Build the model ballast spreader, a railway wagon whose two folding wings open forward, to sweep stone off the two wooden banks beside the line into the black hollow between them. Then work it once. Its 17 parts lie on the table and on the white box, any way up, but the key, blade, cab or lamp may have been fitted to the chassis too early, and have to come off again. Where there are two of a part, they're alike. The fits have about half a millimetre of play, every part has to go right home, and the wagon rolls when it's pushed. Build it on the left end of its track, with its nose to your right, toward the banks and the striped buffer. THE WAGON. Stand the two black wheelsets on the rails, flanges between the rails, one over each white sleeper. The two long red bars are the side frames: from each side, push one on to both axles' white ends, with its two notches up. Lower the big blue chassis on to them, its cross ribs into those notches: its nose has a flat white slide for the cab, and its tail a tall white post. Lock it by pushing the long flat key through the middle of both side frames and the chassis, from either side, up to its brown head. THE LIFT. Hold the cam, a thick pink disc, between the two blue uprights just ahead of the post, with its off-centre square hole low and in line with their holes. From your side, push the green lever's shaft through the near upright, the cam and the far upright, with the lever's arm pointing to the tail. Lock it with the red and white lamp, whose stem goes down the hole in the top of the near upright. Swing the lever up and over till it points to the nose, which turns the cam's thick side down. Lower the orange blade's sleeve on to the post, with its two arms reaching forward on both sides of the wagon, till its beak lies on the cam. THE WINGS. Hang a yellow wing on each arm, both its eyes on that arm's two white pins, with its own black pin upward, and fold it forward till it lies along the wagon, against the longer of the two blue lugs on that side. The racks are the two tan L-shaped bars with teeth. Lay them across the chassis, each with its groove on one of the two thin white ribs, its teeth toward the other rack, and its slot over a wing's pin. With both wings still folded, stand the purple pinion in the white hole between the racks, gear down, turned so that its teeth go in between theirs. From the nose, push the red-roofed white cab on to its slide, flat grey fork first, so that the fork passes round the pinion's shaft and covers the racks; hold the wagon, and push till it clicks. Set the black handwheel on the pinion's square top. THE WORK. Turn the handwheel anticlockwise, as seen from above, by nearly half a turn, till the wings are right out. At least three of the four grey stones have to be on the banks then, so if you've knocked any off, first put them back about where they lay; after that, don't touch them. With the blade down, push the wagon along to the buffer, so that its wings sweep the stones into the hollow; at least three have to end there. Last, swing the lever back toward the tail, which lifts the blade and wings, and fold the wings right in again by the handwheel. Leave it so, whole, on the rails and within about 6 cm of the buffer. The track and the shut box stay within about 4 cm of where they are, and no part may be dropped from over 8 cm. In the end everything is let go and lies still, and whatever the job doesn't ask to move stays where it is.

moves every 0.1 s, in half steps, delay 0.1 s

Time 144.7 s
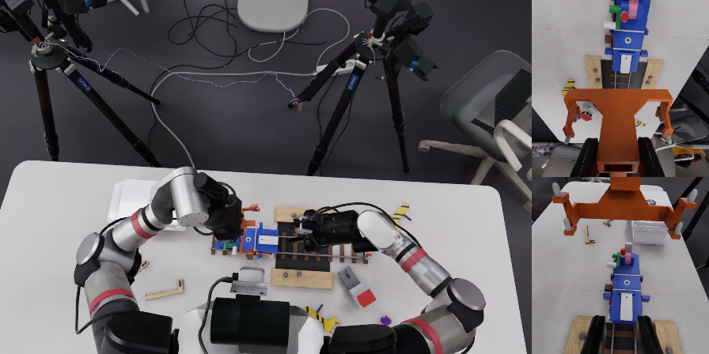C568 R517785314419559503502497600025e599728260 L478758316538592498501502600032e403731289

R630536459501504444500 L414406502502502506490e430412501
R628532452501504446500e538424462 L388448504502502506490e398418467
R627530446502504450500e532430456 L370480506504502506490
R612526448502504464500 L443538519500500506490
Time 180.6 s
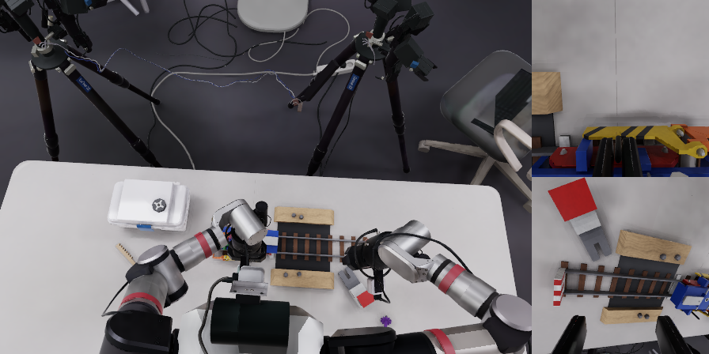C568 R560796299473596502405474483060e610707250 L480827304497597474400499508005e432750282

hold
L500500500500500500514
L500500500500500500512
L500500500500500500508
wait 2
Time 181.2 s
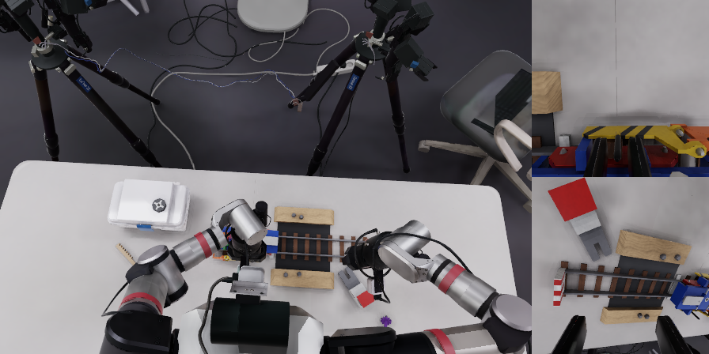C568 R560796299473596502405474483060e610707250 L480827304497597474400499508016e432750282

hold
L500490502
L500478506
L501464512
L501456514
L485434513502504498500
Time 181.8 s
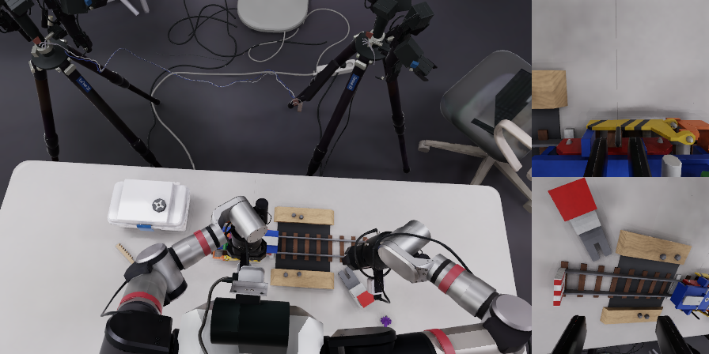C568 R560796299473596502405474483060e610707250 L480822305497596474400499508016e430749283

L469416512504506496500
L445406515508510492500
L429404514508514492500
L411410512510518492505
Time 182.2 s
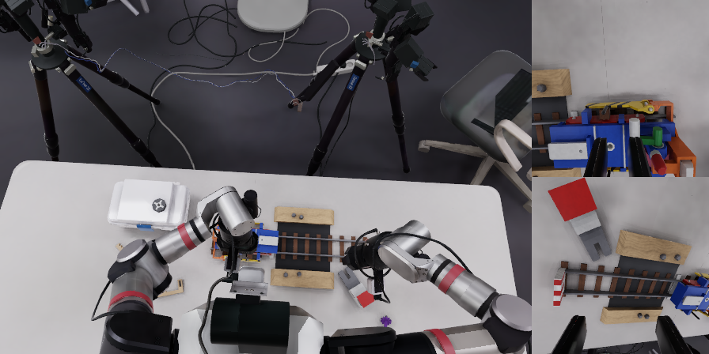C568 R560796299473596502405474483060e610707250 L472804308500597477401503514016e419744285

L402418511510520492505e386436502
L388438508512520493506e375422492
L380452506514524495500
L374478496512526495505
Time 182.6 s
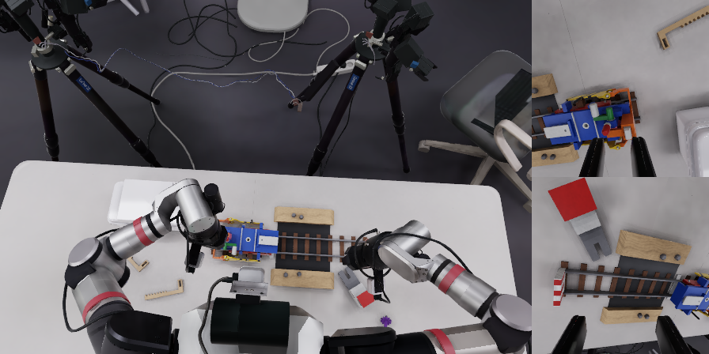C568 R560796299473596502405474483060e610707250 L451789310503599484405508529022e396733283

L374498494512524497500
L375526486508524500506e414430430
L381546484508524500500e433434433
L387566480508522502500
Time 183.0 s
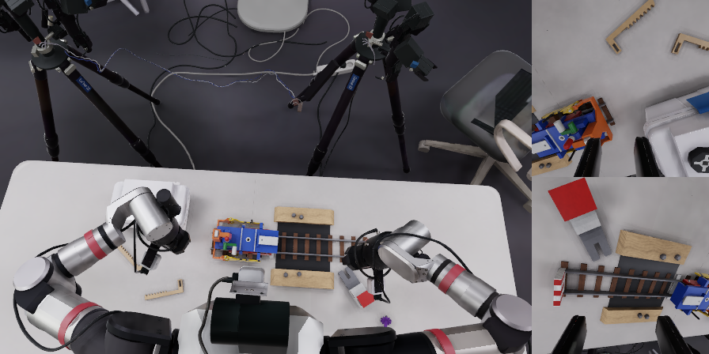C568 R560796299473596502405474483060e610707250 L426790309504600492413507549028e378721270

L393576479506520504500
L403586477504518504500
L411594478504516504500
L421602478504514504500
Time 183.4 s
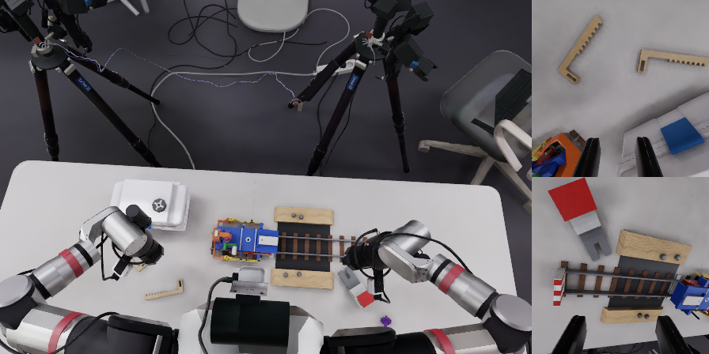C568 R560796299473596502405474483060e610707250 L405807306502600498422503562029e371717259

L431608479502514504500
L455604482500510502500
L473596487
L492554494
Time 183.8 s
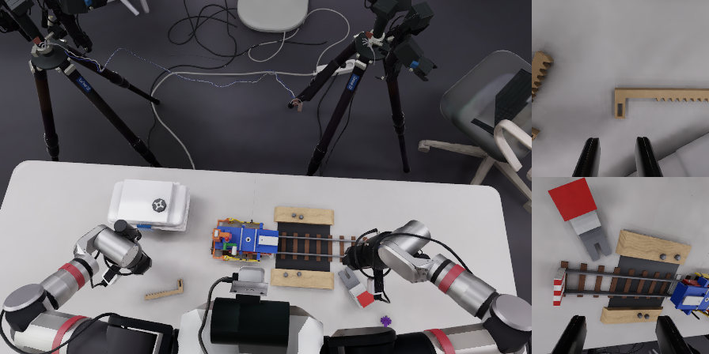C568 R560796299473596502405474483060e610707250 L393828303500600500427500569029e373724255

L498514500
L500498504
hold
hold
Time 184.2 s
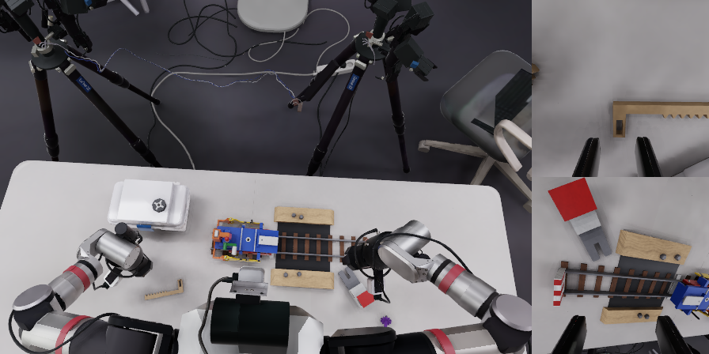C568 R560796299473596502405474483060e610707250 L392833302500600499427500569029e376729256

L500518500
L498536500
L500536498
L500526500
L502516502
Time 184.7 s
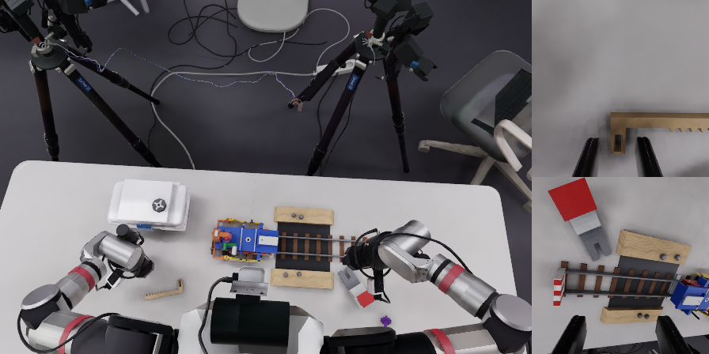C568 R560796299473596502405474483060e610707250 L392838302500600499427500569029e378732256

L502510500
L500504500502502500471
L500502500502502500471
L500500498500500500484
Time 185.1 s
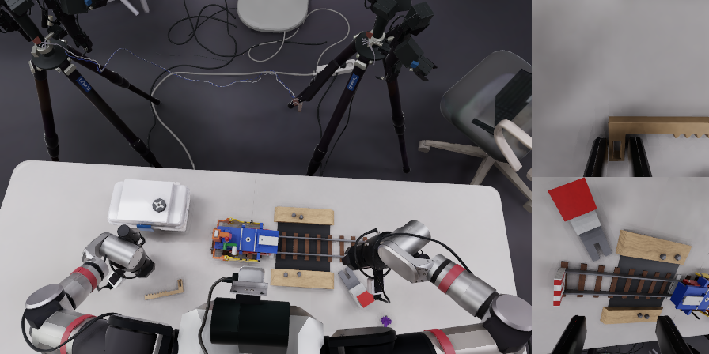C568 R560796299473596502405474483060e610707250 L392840303500600500428500569015e379733256

L500500498500500500488
L500500498500500500488
L500500498500500500488
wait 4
L500490500
L500478500
L498464500
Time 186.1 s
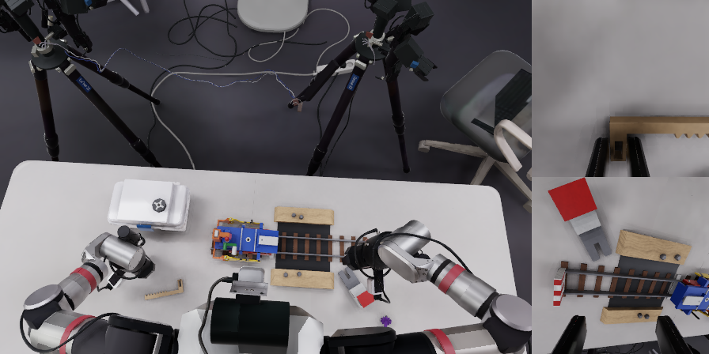C568 R560796299473596502405474483060e610707250 L392839302500600500428500569014e378732256

L498456500
L512438501500506500490
L526422503500510500490
L538402504502516500490
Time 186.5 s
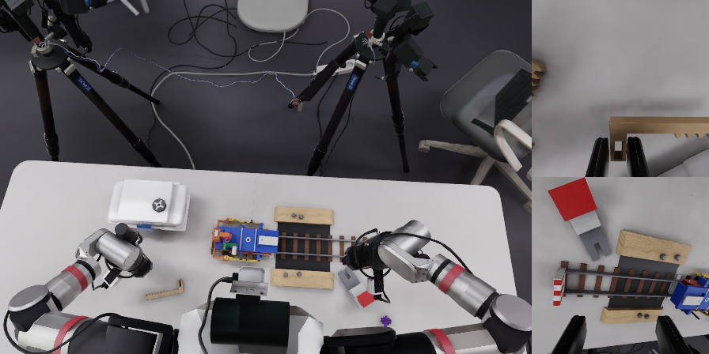C568 R560796299473596502405474483060e610707250 L394828302500600500429500571014e374725255

L544388504502520500490
L556390503500524500490
L566396505500528502490
L590422508502530500490
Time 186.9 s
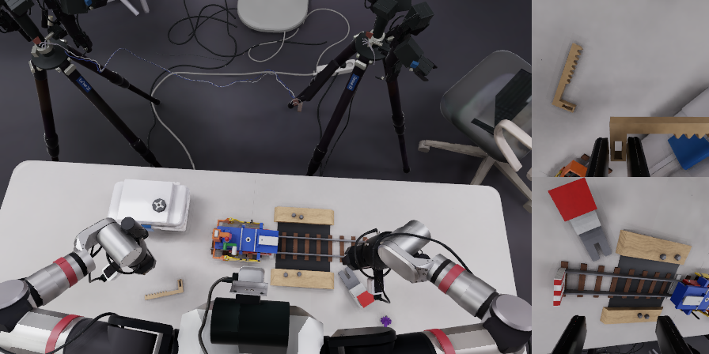C568 R560796299473596502405474483060e610707250 L404806302499600500441500580014e370714258

L609446509502532500490
L622474506500532500490
L629490510502534500490
L631498508500534498490
